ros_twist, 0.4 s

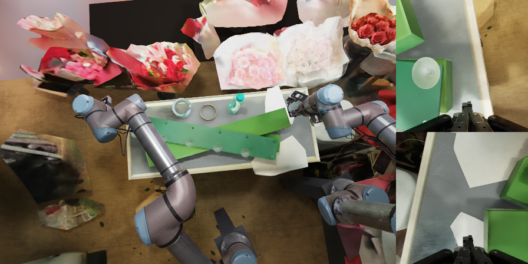R 464 -240 97, 0 0 -100, 15 99 0, 0. L 791 528 75, -12 -20 -97, 49 84 -24, 0. Camera 444 295 1176, 13 -6 -99, -43 -90 0

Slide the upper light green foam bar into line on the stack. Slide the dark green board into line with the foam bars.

right_twist: {linear: {x: 0.011, y: 0.073, z: -0.004}, angular: {x: 0.00, y: 0.00, z: 0.00}}
right_gripper: {position: 0.000}
left_twist: {linear: {x: -0.028, y: -0.046, z: -0.050}, angular: {x: 0.00, y: 0.00, z: 0.00}}
left_gripper: {position: 0.000}
